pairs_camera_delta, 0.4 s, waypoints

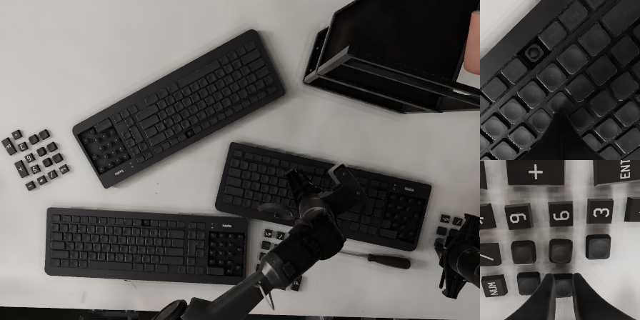R 425 179 865, 1 -9 100, -22 97 9, 15. L 151 75 856, 12 -18 98, 58 81 7, 0. Camera 872, -2 10 -99

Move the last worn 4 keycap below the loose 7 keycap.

R: position x=+0 y=+0 z=+3 rotation rx=-0.1 ry=+0.0 rz=-0.4 grip=-5 | L: position x=-10 y=+5 z=+28 rotation rx=-2.2 ry=-3.0 rz=-0.3
